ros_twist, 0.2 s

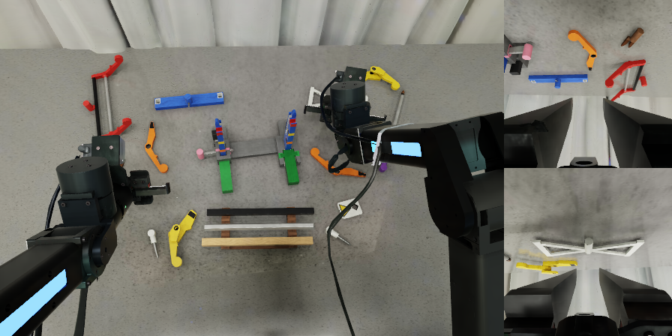R 575 -215 51, 73 -21 -65, 27 96 0, 26. L 398 238 151, 69 -2 -73, 3 100 0, 30. Camera 148 36 761, 37 -4 -93, -9 -100 0

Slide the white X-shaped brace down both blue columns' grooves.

right_twist: {linear: {x: 0.002, y: -0.001, z: -0.003}, angular: {x: 0.00, y: 0.00, z: 0.00}}
right_gripper: {position: 0.026}
left_twist: {linear: {x: 0.000, y: 0.000, z: 0.000}, angular: {x: 0.00, y: 0.00, z: 0.00}}
left_gripper: {position: 0.029}
